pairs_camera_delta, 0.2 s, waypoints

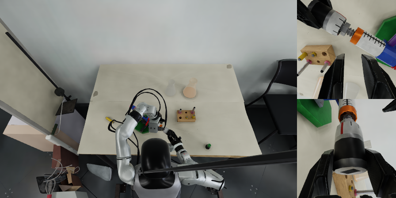R 131 211 988, -40 -67 63, 22 -74 -64, 38. L 67 140 963, 30 44 85, -94 -5 35, 21. Camera 1053, -3 -53 -85

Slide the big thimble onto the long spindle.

R: position x=-7 y=-4 z=+4 rotation rx=-0.3 ry=+0.1 rz=+0.0 grip=-38 | L: position x=+0 y=-1 z=+0 rotation rx=-0.3 ry=+0.0 rz=+0.2 grip=+2
